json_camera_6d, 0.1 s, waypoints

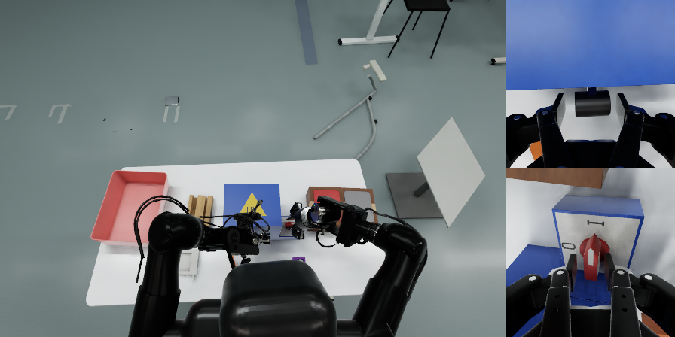R 147 219 1121, -30 32 90, 1 94 -33, 33. L -3 270 1060, 10 25 96, 99 -3 -10, 58. Camera 1157, -1 -49 -87
{"right": {"position": [0.147, 0.219, 1.121], "rotation": [0.954, 0.089, 0.288, 0.012, 0.943, -0.332], "gripper": 0.033}, "left": {"position": [-0.003, 0.270, 1.060], "rotation": [-0.009, -0.968, 0.249, 0.995, -0.035, -0.098], "gripper": 0.058}}

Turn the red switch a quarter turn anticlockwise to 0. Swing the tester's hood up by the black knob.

{"right": {"position": [0.147, 0.219, 1.121], "rotation": [0.953, 0.091, 0.290, 0.012, 0.943, -0.333], "gripper": 0.013}, "left": {"position": [-0.003, 0.272, 1.063], "rotation": [-0.010, -0.968, 0.251, 0.995, -0.036, -0.098], "gripper": 0.058}}
